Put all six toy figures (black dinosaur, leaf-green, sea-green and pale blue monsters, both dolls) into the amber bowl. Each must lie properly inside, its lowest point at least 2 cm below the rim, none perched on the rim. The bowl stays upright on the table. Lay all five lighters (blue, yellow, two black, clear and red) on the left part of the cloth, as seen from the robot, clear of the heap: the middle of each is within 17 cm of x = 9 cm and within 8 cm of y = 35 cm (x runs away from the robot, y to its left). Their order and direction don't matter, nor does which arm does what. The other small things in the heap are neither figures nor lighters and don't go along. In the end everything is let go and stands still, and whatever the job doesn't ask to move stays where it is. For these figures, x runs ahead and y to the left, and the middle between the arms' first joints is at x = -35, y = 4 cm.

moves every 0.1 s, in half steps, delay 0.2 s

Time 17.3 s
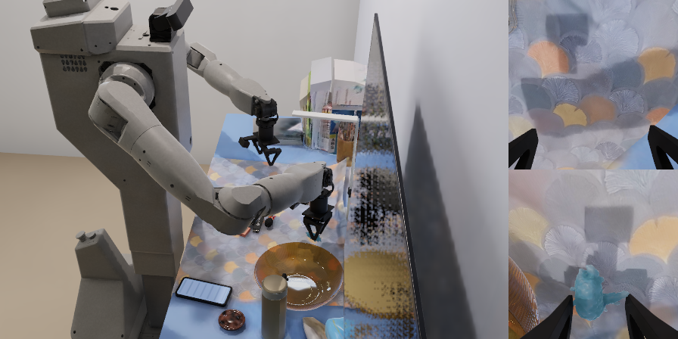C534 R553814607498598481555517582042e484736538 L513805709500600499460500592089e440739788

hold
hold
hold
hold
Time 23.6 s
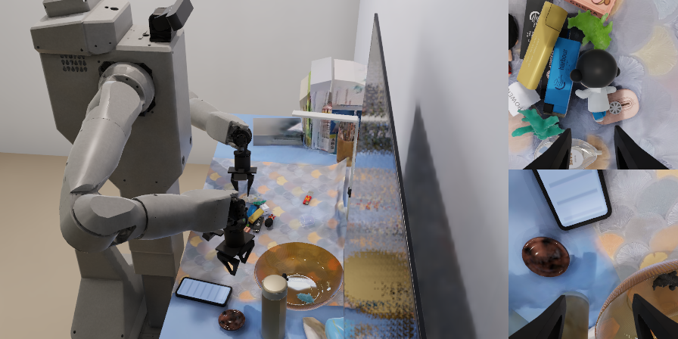C534 R490797552507600495556500583054e411703486 L491815663500595470400501504035e419773760

L490528483
L499524492e474518464
L503520494e470522459
L496514484
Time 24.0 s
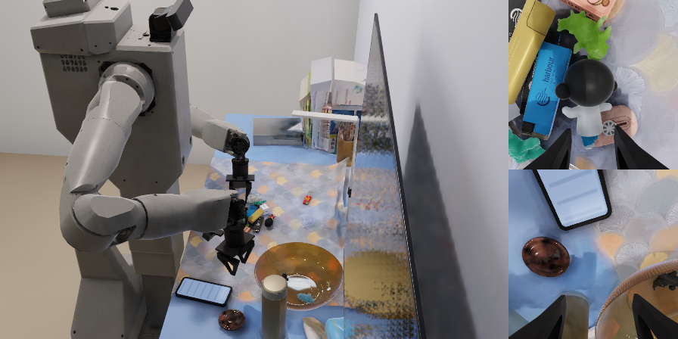C534 R490797552507600495556500583054e411703486 L490822661500595469400500500035e412777753

L488510483
L497504494500500500465
L502502500500500500465e488506485
L500500500500500500479e488506485
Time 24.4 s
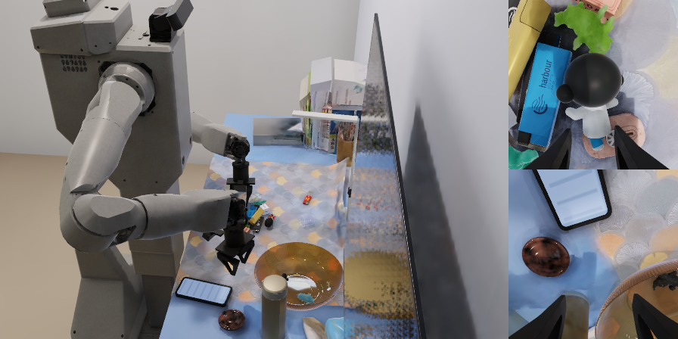C534 R490797552507600495556500583054e411703486 L490824659500595469400500500035e409779748

L500502496500500500479
L495502492498500502479
L498492496
L498484496
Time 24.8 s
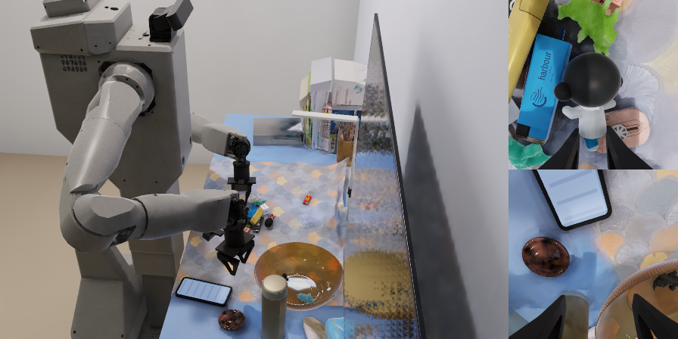C534 R490797552507600495556500583054e411703486 L491824660501595469400501500021e408780747

L502468498
L502458500e501504492
L504456500e499506490
L508460501
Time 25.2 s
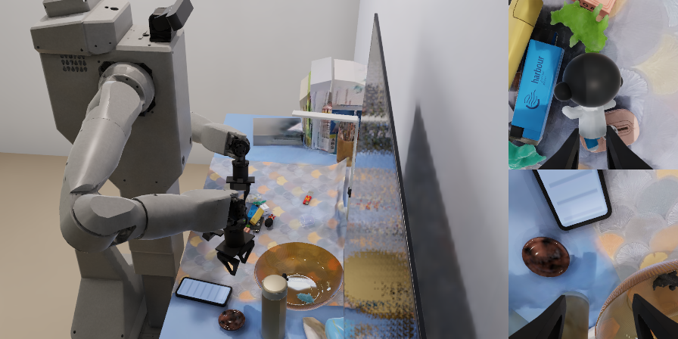C534 R490797552507600495556500583054e411703486 L489823660499595469400498500021e408780747

L504476496
L502490498
L506496499
L506496501
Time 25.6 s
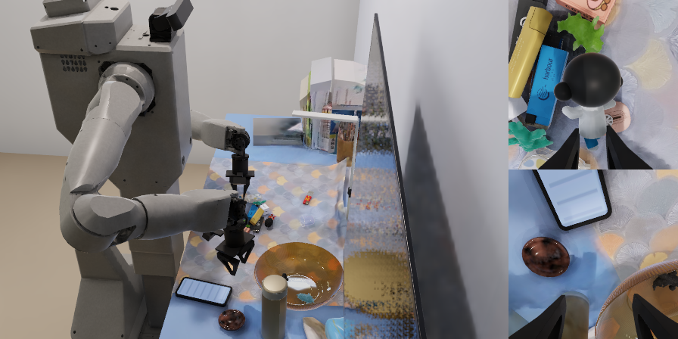C534 R490797552507600495556500583054e411703486 L489816660499595469400499500021e408780747

L506496501
L504496500
hold
hold
hold
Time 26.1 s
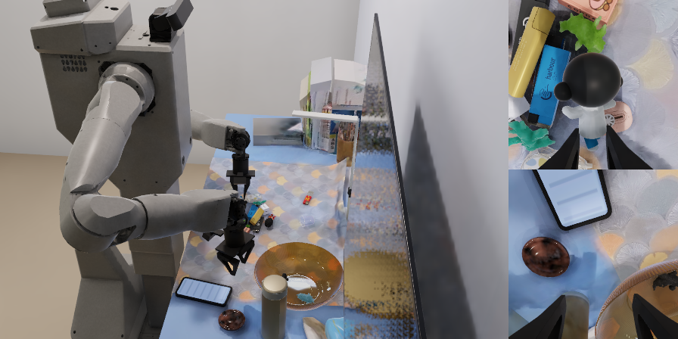C534 R490797552507600495556500583054e411703486 L489816660499595469400499500021e408780747

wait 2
R503500514
R507500527
R511500553502500504500
R518498577505500506500
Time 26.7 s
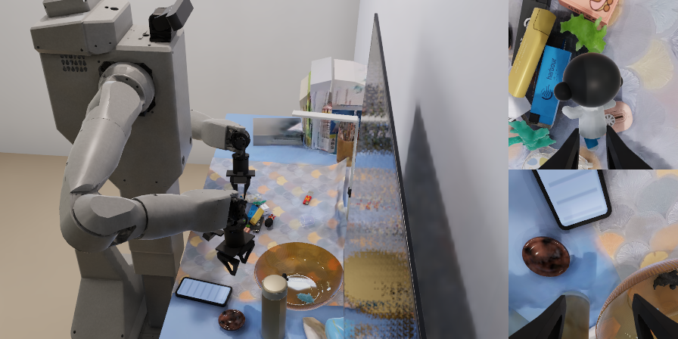C534 R490797552507600495557500582054e412704487 L489816660499595469400499500021e409780746

R523498590507500505500 Le489506487
R527496590507502505500 Le488506485
R526494576506502503500
R525496564 L496502498
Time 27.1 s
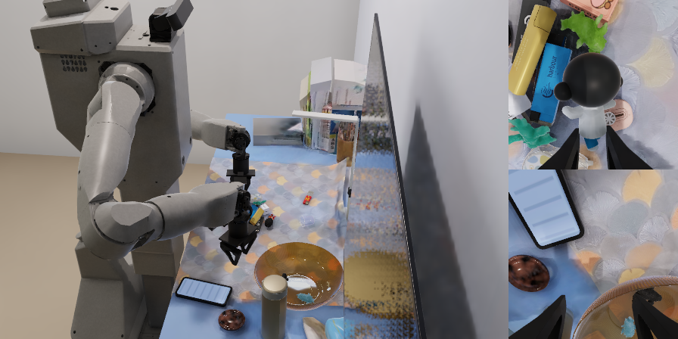C534 R491798566502600497558501581054e422711489 L490815660500595470400499499021e408781746

R514496543502500502500 L498502502
R513496529 L500502502
R510496515e511516507
R509496507e502512504
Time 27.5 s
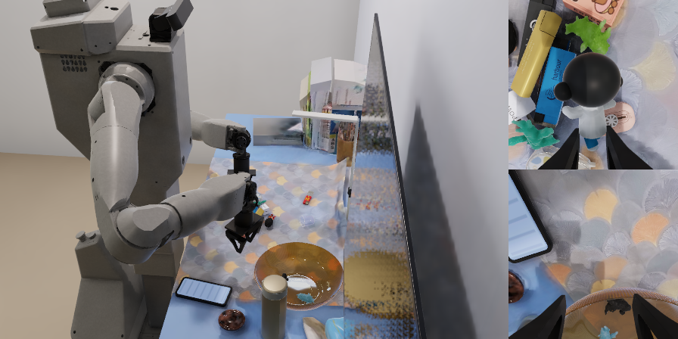C534 R494798577500600500558500581054e431717492 L490815660500595469400499499021e408781745

hold
R492506501
hold
hold
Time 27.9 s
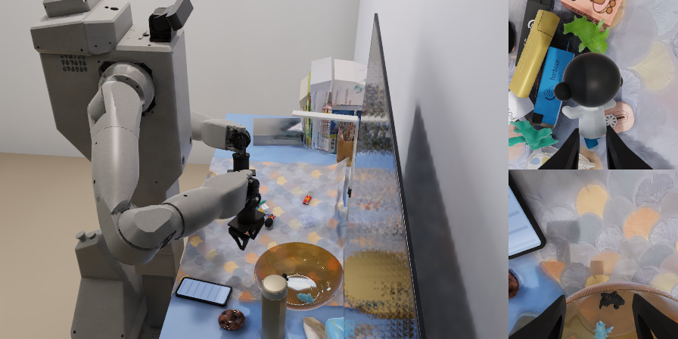C534 R497796578501600500559499581054e432719493 L490815660499595469400499500021e408781745

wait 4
L505496487498504500490
L511492475498506500490
L525482449494510501490e542520463
L541472429490514499490e563524451
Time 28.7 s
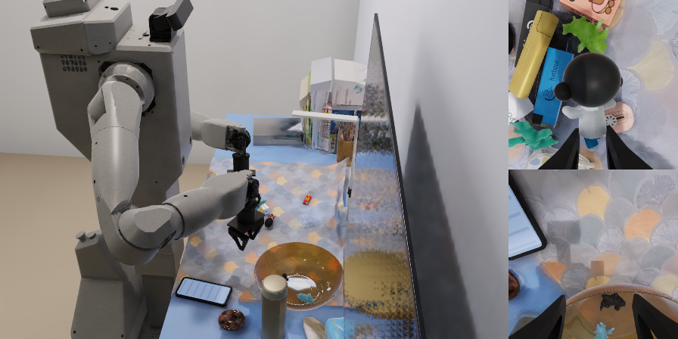C534 R496797578500600500559500581054e432719493 L490815659499595469400499501021e409782744

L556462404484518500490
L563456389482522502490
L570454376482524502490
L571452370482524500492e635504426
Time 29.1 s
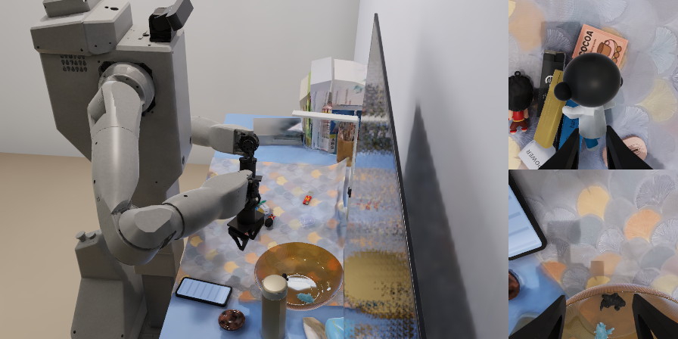C534 R496797578500600500559500581054e432719493 L495812645493593463401497512015e420785735

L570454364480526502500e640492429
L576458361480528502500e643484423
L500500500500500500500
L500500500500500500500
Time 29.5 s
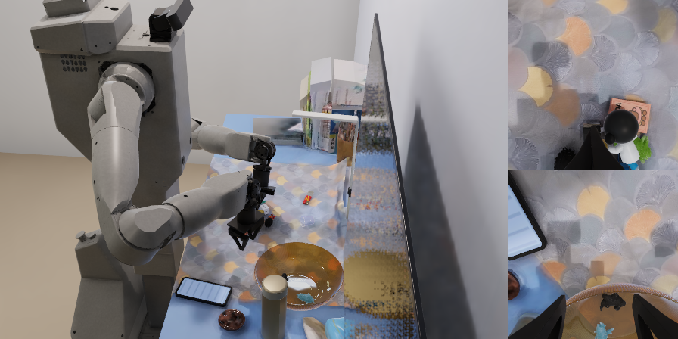C534 R496797578500600500559500581054e432719493 L504806623484588455404497528000e437788723

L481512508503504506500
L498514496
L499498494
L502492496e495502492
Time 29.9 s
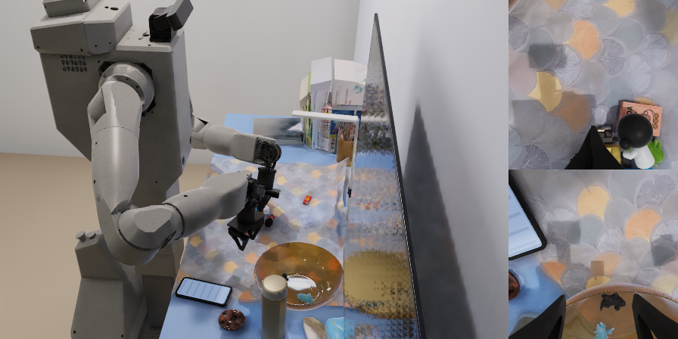C534 R496797578500600500559500581054e432719493 L506807623483588455404496529000e442787722

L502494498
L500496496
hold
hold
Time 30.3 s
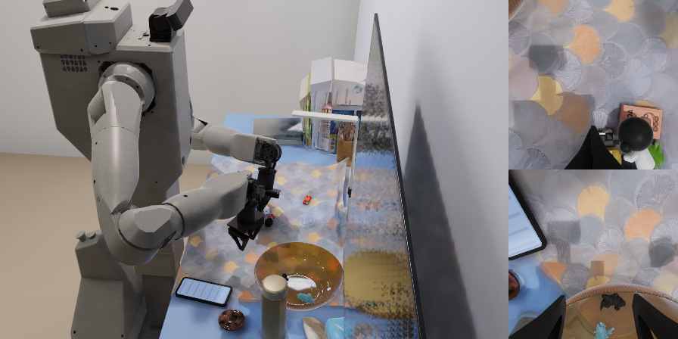C534 R496797578500600500559500581054e432719493 L506806622482587455405496529000e442787721

hold
L495496511502496498539
L490488521504492498539
L476480539508484497530e496486559
L468484560514478497510e492480579
L462488582517474494500
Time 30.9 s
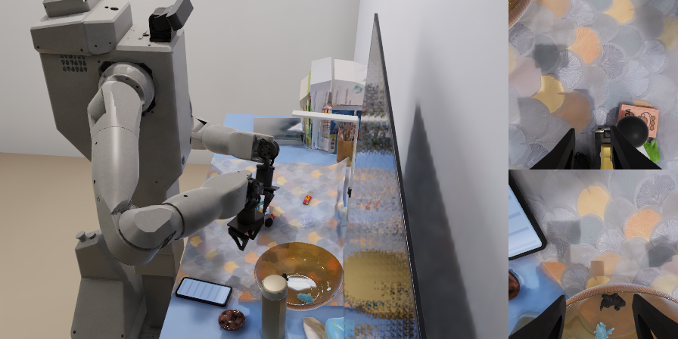C534 R496797578500600500559500581054e432719493 L505803623486588455403498526033e441787723

L455494589517472494500
L453518571516476498500
L459538552516478498500
L478546520510486499500
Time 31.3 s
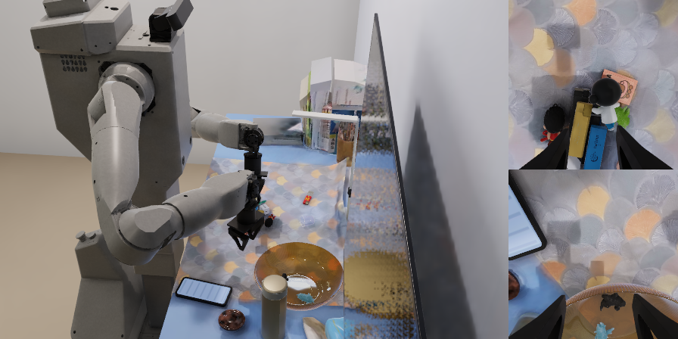C534 R496797578500600500559500581054e432719493 L498800637498593463400500507038e435783737

L481546490502492504500e437522458
L486536483e456518458
L497526486
L495514492
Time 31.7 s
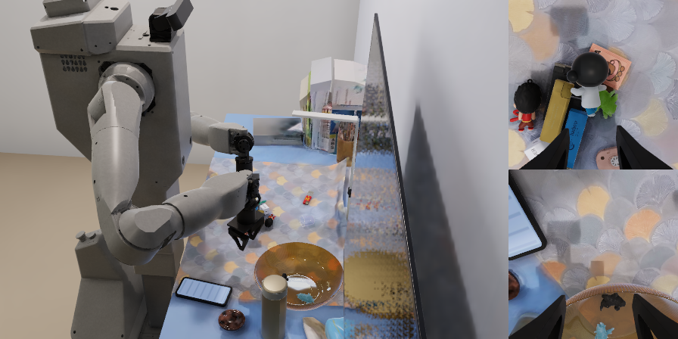C534 R496797578500600500559500581054e432719493 L494808641500595469400500499038e424785737

L500508500
hold
hold
hold
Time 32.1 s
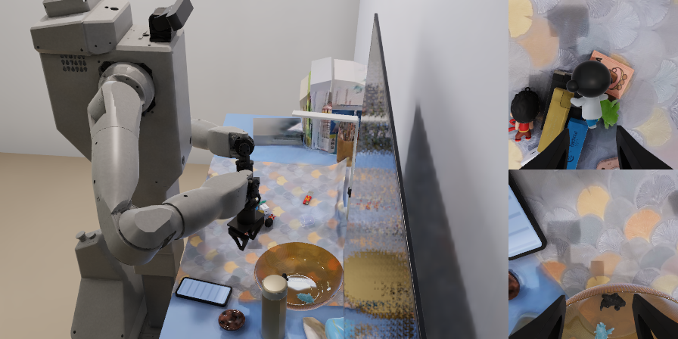C534 R496797578500600500559500581054e432719493 L494810640500595468400500498038e421786733

L501516506500498498500
L501530508500496498500
L494540501
L493538493500496504500e457512456
L495530486e458514448
L492526481
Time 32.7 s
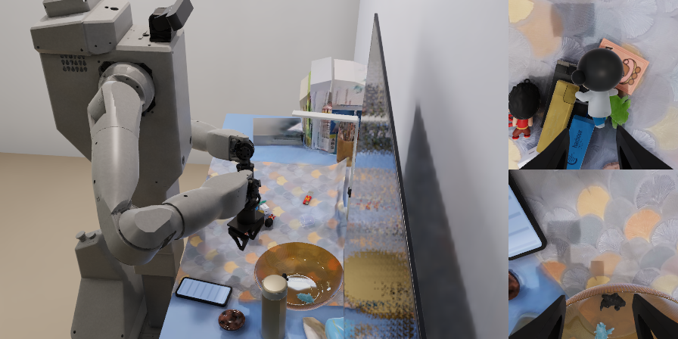C534 R496797578500600500559500581054e432719493 L495816642503595469400502496038e418787732

L490522483
L497520494e475506468
L500514496e472506465
L495510488
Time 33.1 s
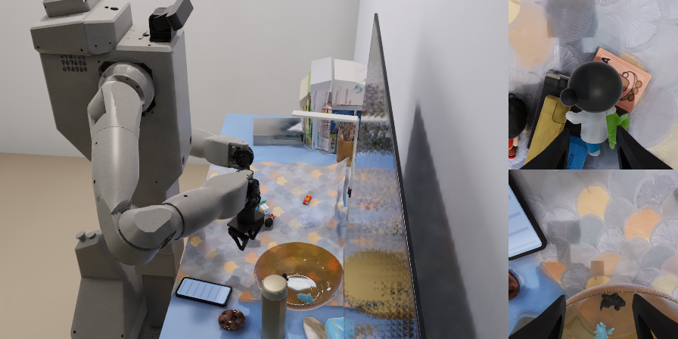C534 R496797578500600500559500581054e432719493 L495820639502595469400501495038e412789725

L491504487498502502462
L498502498500502500462
L498500502500500500476e493500493
L500500502500500500479e493500493
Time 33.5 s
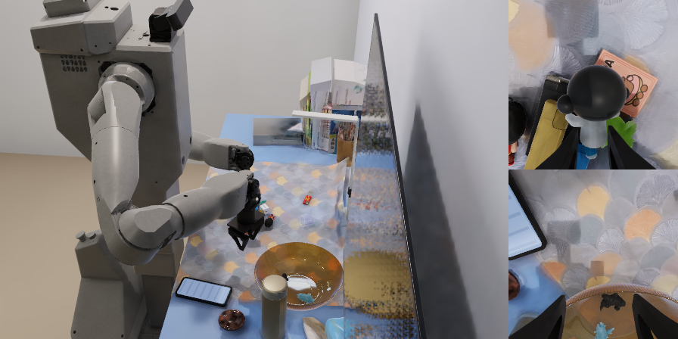C534 R496797578500600500559500581054e432719493 L495822638503595469400501495023e409789721

L498502500500500500479
L498502498500500500479
L498494500
L498484500
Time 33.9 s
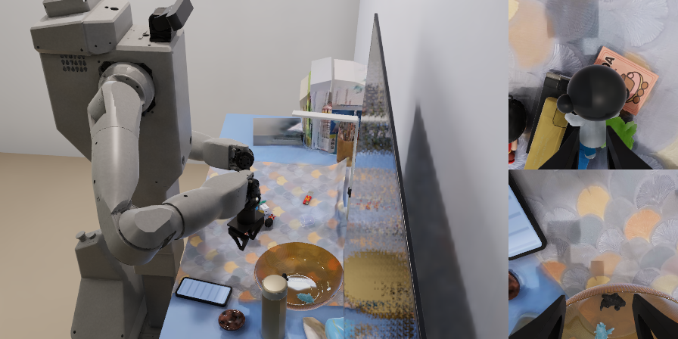C534 R496797578500600500559500581054e432719493 L495822639503595469400501495021e409789720

L500470500
L502458500e504504483
L502456498e500504480
L506458495
L503474494
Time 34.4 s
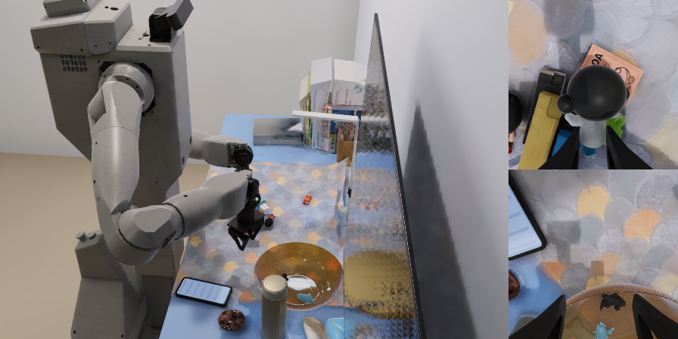C534 R496797578500600500559500581054e432719493 L493819639500595470400499496021e409789720

L504488498
L506494499
L504496500
L504496498
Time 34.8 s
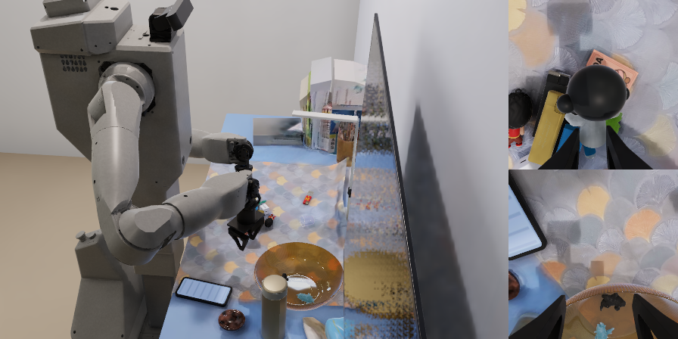C534 R496797578500600500559500581054e432719493 L493814639501595469400499495021e409790719

L504494500
L504496500
L504496500
hold
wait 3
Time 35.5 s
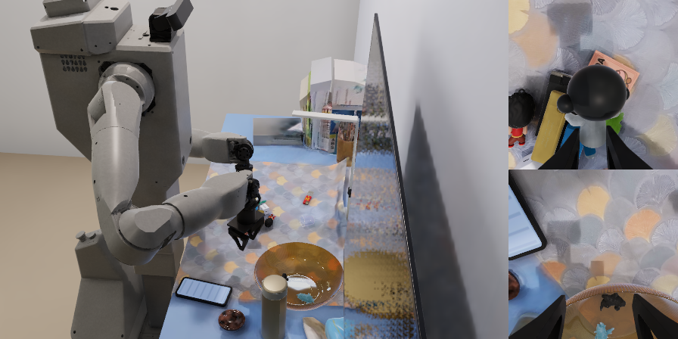C534 R496797578500600500559500581054e431719493 L494814639501595469400500495021e410790718

R497500488 L507496487500506502490
R493500475 L512490477498510502490
R487500451 L530478457496518500490
R481500430 L538472440494526501490
R477500418 L553464414494536501490
R477500416 L564456399492540501490
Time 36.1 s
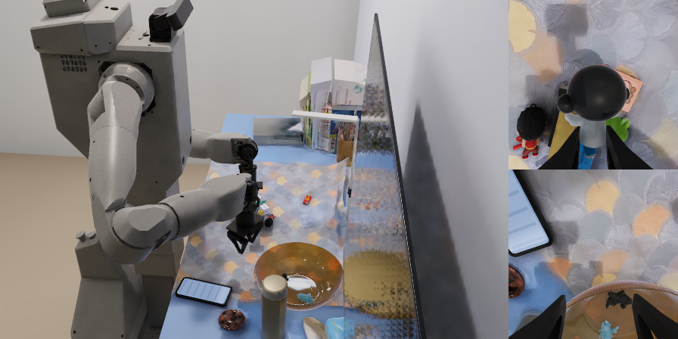C534 R495797573501600500558499581054e427716491 L497811634498595468400499504021e417790716

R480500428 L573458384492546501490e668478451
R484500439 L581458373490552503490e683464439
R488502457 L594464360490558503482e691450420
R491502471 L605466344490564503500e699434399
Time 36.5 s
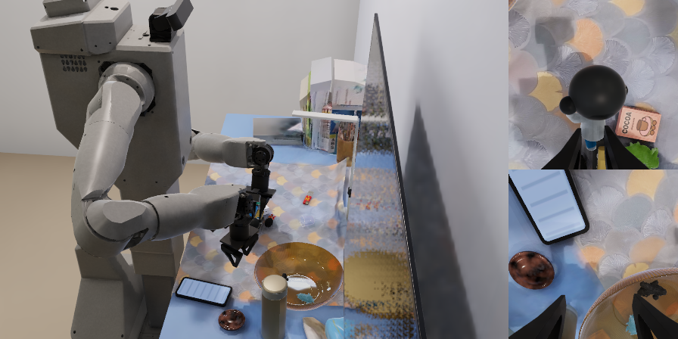C534 R491796559501600500559500581054e417708488 L505806618490593465404499526009e436790708

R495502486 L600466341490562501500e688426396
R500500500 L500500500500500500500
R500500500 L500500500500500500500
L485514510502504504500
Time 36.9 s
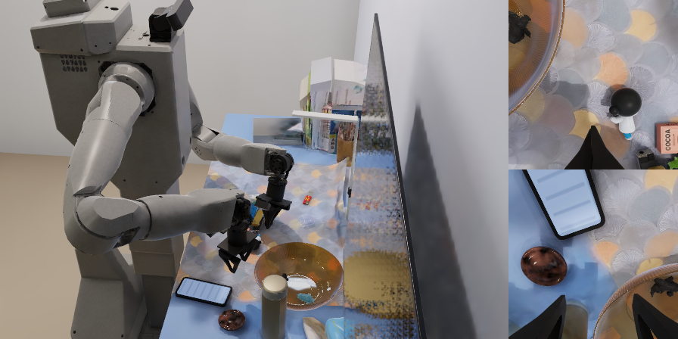C534 R490797554500600500559500581054e413705487 L514803604482592464411500545000e454786701

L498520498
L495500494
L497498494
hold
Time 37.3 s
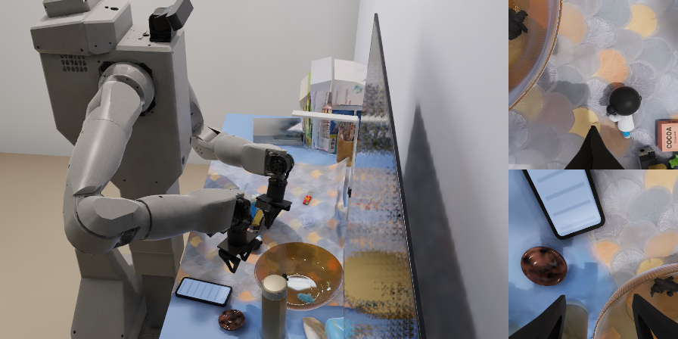C534 R490797554500600500559500581054e413705487 L513805605481592466411499546000e454786702

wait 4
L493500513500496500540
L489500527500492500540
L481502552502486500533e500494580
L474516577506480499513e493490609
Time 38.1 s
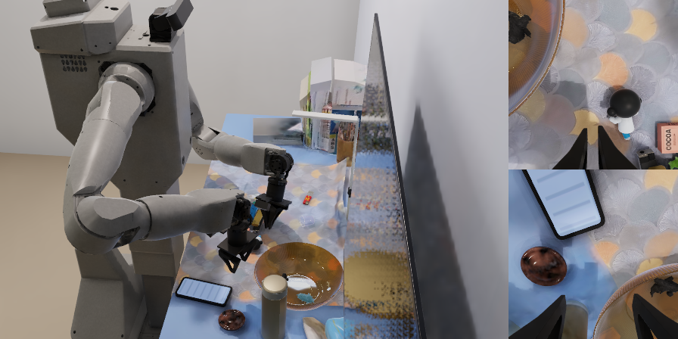C534 R490797554500600500559500581054e413705487 L512803605482592465411500545019e454786703

L471530593510476499500e478492617
L473536591510474497500
L473550549506484499500
L479558508504492502500
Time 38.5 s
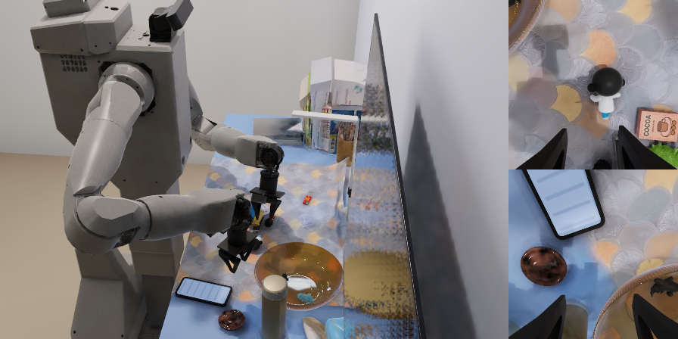C534 R490797554500600500559500581054e413705487 L509805617489593465405500531041e452785717

L484542484e490504497
L493528487e500500500
L498514498
L507504505
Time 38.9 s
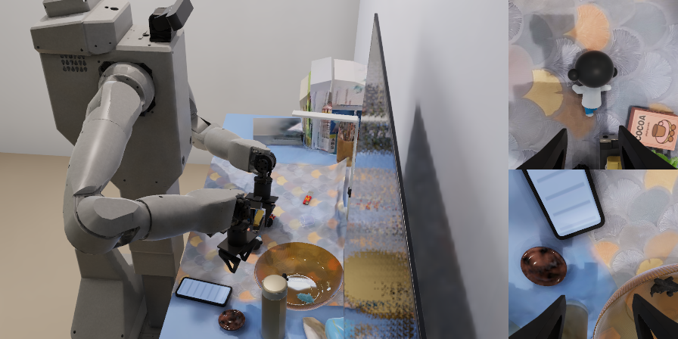C534 R490797554500600500559500581054e413705487 L506813620491594466403500526041e445786721

L505500506
L502500504
hold
hold
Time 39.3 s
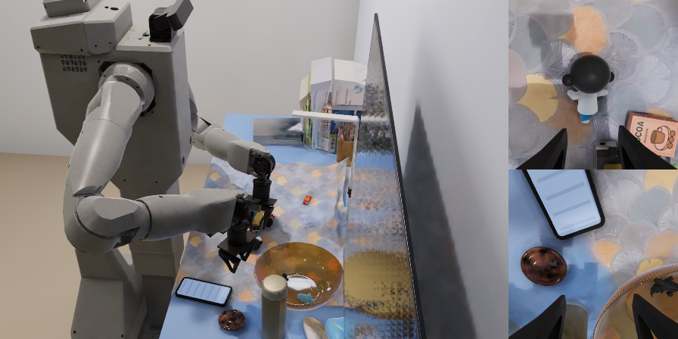C534 R490797554500600500559500581054e413705487 L504815619490594466404499526041e445786722

hold
L504514500
L508530499500496498500
L503540494
L495538488
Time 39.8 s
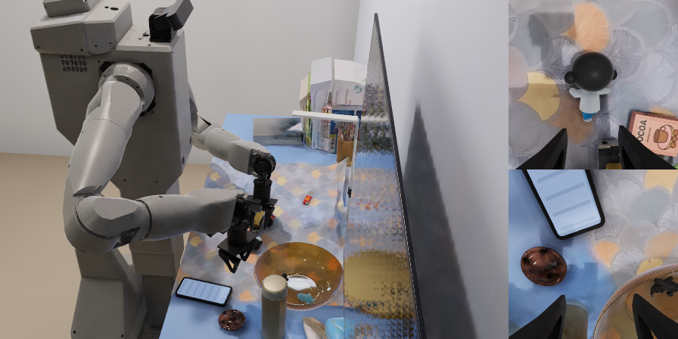C534 R490797554500600500559500581054e413705487 L506816619491594466403500525041e445786721

L486536483
L486532485
L491526489
L491524491
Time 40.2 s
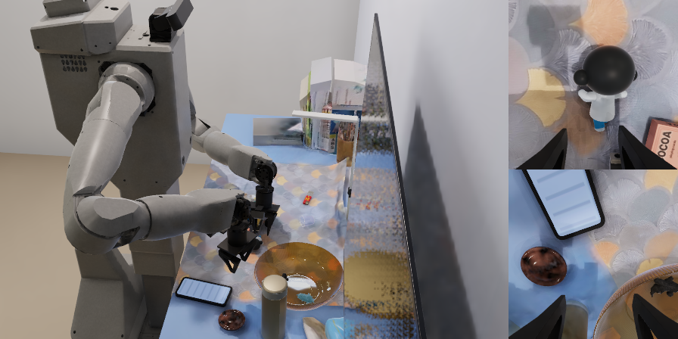C534 R490797554500600500559500581054e413705487 L508823618493594466403501523041e444787720

L491518491
L491514491
L491508493500500502460e485506488
L491506495500498502460e485506489
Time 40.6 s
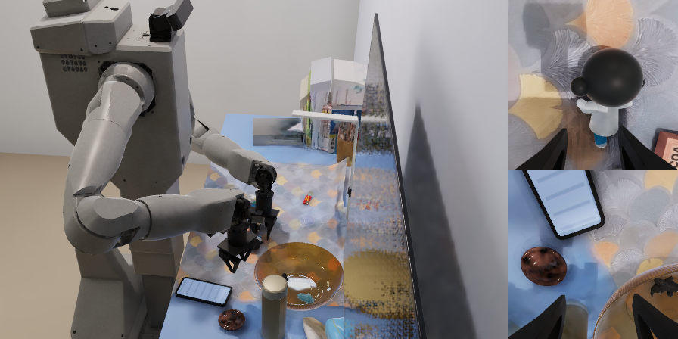C534 R490797554500600500559500581054e413705487 L508826617493594467403501523041e442787718

L489504495500500502473
L492504499500500500480
L494502499500500500480
L494502499500500502480
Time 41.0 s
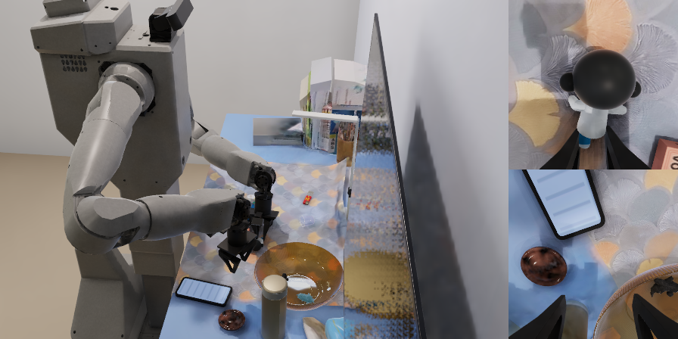C534 R490797554500600500559500581054e413705487 L507827616493594466403501523020e441788717

L496492498
L496480500
L500462500
L502446500
L506444499
